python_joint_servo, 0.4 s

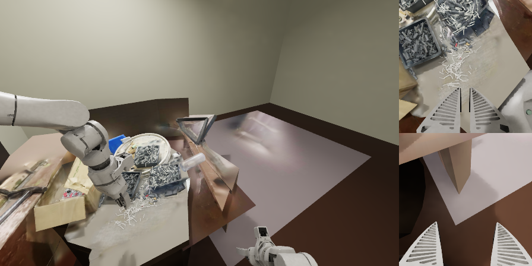R joints -67 0 -1 -101 1 -55 0, 432 -216 -152, 50 2 -87, 1 -100 -2, 119. L joints -77 63 148 -111 -122 52 25, 447 317 152, 15 0 -99, -39 -92 -6, 19. Base. Camera 40 23 698, 87 1 -49, 1 -100 0
right.servo_j([-1.165, 0.003, -0.011, -1.766, 0.014, -0.952, 0.001])
right.gripper.move(0.119)
left.servo_j([-1.349, 1.100, 2.574, -1.945, -2.126, 0.912, 0.442])
left.gripper.move(0.019)
base.move(0.000, 0.000, 0.000)

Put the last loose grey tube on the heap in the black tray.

finish()
